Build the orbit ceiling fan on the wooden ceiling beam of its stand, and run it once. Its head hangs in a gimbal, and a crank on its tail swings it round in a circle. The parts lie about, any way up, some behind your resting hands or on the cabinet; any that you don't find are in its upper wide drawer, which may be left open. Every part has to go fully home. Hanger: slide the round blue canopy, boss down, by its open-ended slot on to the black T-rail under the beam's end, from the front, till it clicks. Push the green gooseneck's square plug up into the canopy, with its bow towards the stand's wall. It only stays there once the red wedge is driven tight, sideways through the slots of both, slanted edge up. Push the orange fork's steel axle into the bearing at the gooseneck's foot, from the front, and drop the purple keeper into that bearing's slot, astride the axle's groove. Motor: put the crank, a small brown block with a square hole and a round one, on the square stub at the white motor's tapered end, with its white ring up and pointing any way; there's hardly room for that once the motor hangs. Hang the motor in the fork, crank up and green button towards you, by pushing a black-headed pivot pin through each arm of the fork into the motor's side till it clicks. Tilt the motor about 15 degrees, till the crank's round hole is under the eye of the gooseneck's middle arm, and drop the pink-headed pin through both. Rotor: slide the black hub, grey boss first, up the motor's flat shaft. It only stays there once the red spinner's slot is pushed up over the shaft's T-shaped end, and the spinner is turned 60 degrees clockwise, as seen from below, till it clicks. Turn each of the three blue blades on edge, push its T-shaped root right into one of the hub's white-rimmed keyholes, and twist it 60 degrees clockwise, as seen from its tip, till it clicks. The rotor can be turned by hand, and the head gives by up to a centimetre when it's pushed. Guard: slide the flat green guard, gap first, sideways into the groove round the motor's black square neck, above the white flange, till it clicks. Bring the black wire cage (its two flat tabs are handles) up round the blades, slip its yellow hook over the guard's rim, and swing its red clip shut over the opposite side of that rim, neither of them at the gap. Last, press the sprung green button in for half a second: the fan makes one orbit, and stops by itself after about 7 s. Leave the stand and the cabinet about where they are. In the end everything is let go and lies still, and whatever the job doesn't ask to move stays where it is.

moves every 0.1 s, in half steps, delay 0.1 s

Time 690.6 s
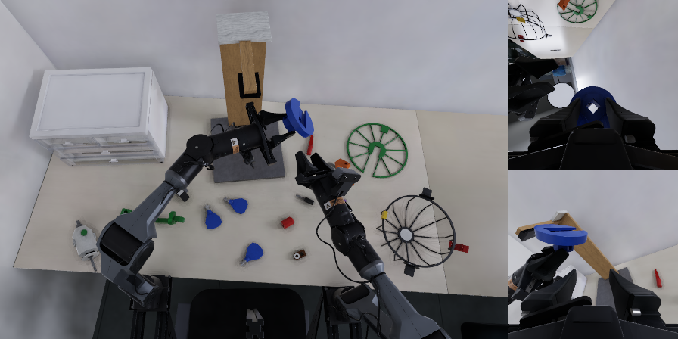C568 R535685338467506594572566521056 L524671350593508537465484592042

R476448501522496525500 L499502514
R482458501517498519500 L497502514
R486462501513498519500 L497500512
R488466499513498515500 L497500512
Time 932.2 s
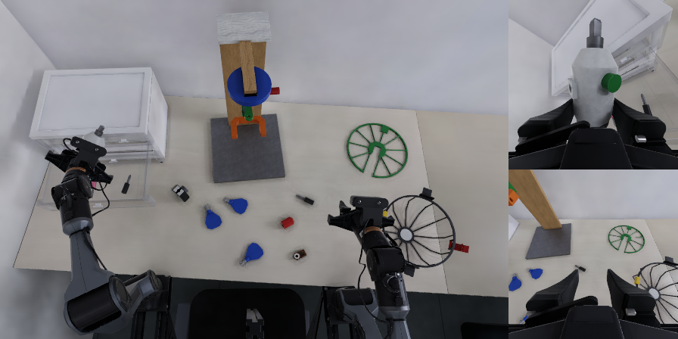C568 R567708309497569572600507497048 L382707345468566568577560479059

R476520507491510519500 L544470567523520511490
R474528506489512523500 L557468577525524510490
R482522503493508516500 L540470560523518509490
R482524501491510515500 L542470558523518509490
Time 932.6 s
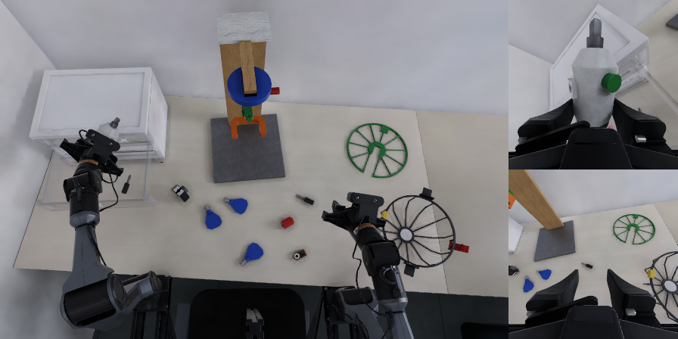C568 R564713310494573568598517490048 L391706353474561575572564473059

R478526501489510517500 L552468559525518508490
R474532500485514521500 L564466566527522508490
R482524499489510515500 L547468553522516505490
R482524497489512513500 L549470547522516505490
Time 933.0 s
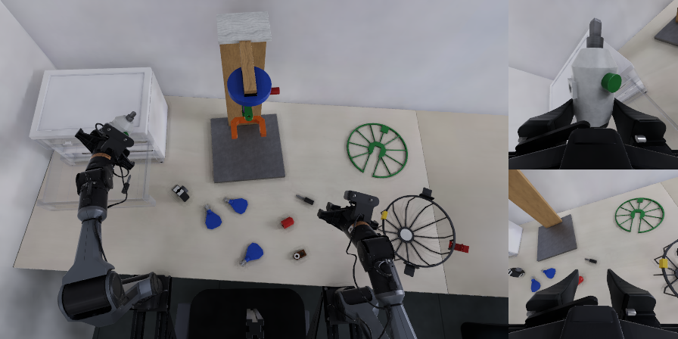C568 R561718309491578562595525483048 L400705360482556581567567469059

R478528493485514515500 L559466548524518504490
R473534492483516517500 L572462556528522504490
R484526495489512511500 L555466545524516502490
R484526493489512511500 L555466541524516502490
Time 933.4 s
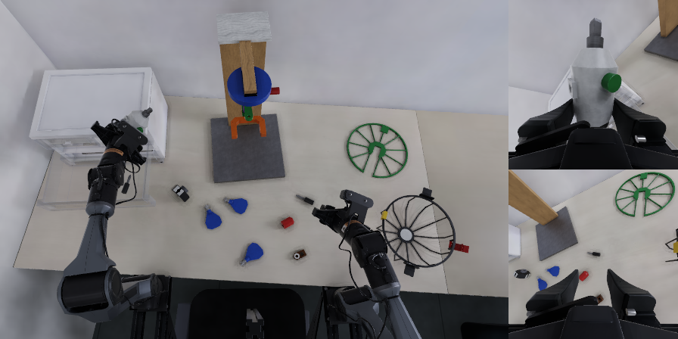C568 R557722308489582556592530474048 L409704365489551585563570466059

R483528491485514511500 L563464540526516502490
R479534489483516513500 L575462543528520502490
R484526493487512509500 L556464535524514500490
R483526491487512509500 L556466529524514500490
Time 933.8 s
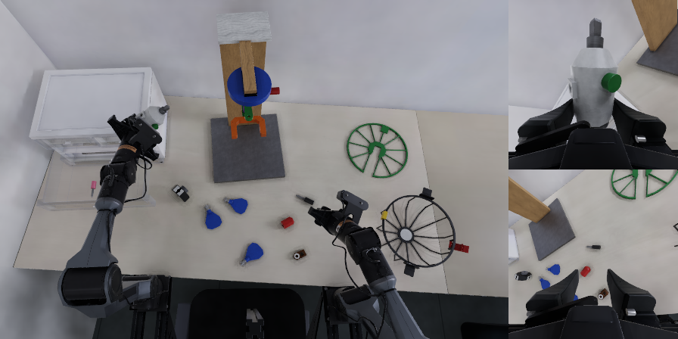C568 R554727306488586549587533464048 L420703369498546589558573463059

R481530487485516509500 L566464528526516498490
R477536481481518511500 L576460529528518498490
R483526487487514509500 L558464524524514497490
R483528483484516507500 L559472518522514497490
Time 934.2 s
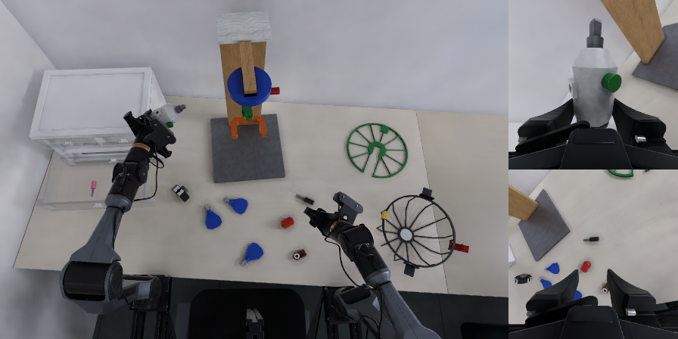C568 R551733303487591541582532453048 L432702372506541591554576463059

R479534477480522507500 L571476516522516495490
R481534479480522507500 L567476514522516493490
R480540471476526505500 L569490512517516491490
R480546465474528506500 L569502512515514489490
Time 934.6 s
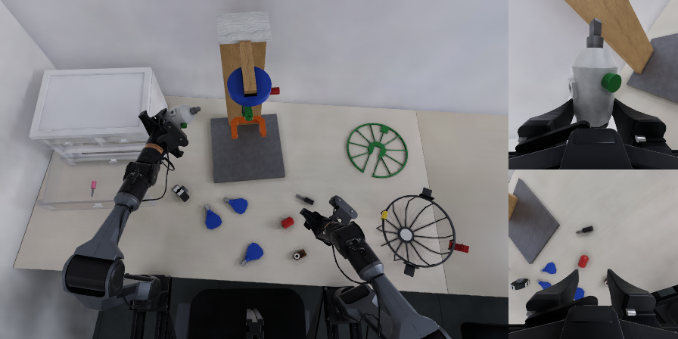C568 R548739300488594531575529441048 L442703373514537592551577461059

R479552457470534504500 L561520510509510487490
R481554453468538500500 L551534509505506486490
R483550453472538498500 L525548510499498484490
R487544453474536496500 L505556512495494482490
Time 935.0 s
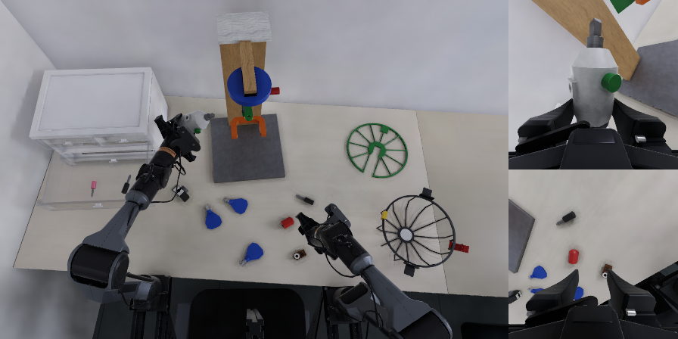C568 R544748292492599515560517422048 L451713373521540589552573455059

R492532462480528495500 L497540510497494484490
R494528466484526495500 L488540507495490484490
R496528466484524493500 L480542505495488484490
R498530462483526491500 L474550506493486484490
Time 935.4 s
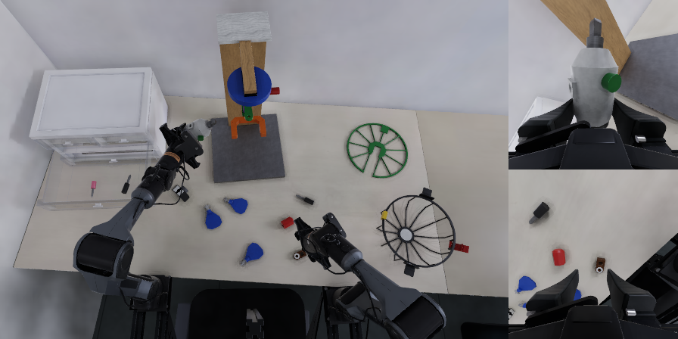C568 R543753286497600505548506413048 L450725372520548585556565450059

R498520472488518493500 L478530507497488486490
R499510484494510496500 L478532501497486486490
R502504494 L478538495495486486490
R502502496 L475548492491484487490
